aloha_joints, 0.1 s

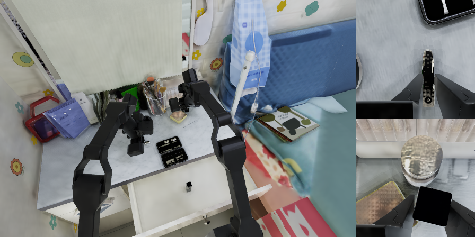R joints 1 140 126 -46 0 0, 592 -220 63, 49 1 -87, 2 -100 0, 19. L joints -20 142 129 -71 13 78, 462 22 36, 1 -25 -97, -99 15 -5, 9. Camera 7 -15 747, 60 -16 -79, -26 -97 0
[-0.348, 2.484, 2.258, -1.243, 0.231, 1.369, 0.10, 0.020, 2.441, 2.191, -0.804, 0.001, -0.006, 0.22]

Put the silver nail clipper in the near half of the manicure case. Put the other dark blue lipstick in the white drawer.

[-0.348, 2.483, 2.258, -1.245, 0.231, 1.369, 0.00, 0.019, 2.432, 2.192, -0.813, 0.001, -0.008, 0.00]
